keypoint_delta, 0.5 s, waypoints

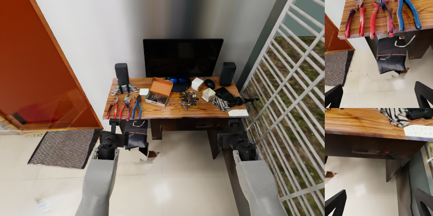R 340 735 423, 6 63 77, 99 -12 2, 89. L -240 731 427, -9 63 77, 99 15 0, 89. Base. Camera 826, 0 77 63, 100 0 0

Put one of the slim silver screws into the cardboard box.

L500501499 B510501490
